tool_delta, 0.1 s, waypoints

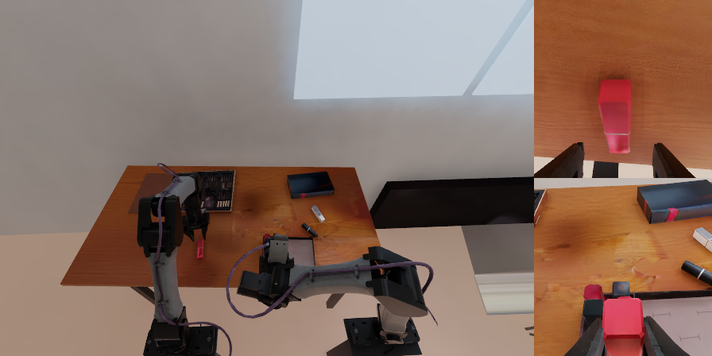R 32 727 342, 6 40 91, 100 1 -7, 19. L -263 830 432, 5 91 -40, 99 1 15, 38. Camera 884, 0 75 67, 100 0 0

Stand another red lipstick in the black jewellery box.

R473494534502499498481 L512497525499498499501
